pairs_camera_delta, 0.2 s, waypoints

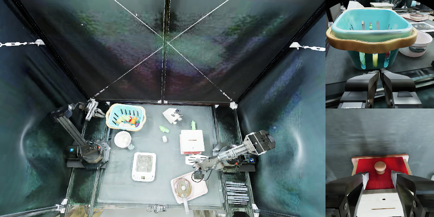R 212 319 1104, -4 8 100, -100 -5 -4, 37. L -441 57 1233, 90 39 20, -27 85 -45, 0. Camera 1220, 2 -44 -90

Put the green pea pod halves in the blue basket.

R: position x=+3 y=-6 z=-45 rotation rx=-5.2 ry=+0.4 rz=+19.2 grip=+12 | L: position x=+0 y=+0 z=+0
